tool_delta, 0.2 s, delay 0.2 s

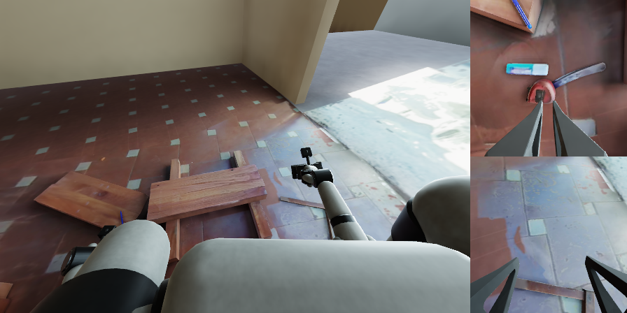R 351 620 514, 15 67 73, 98 -22 0, 89. L -472 726 140, -9 97 20, 100 8 4, 13. Base. Camera 849, 1 72 69, 100 -1 0

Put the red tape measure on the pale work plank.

R500500500500500500500 L500495504503496532529
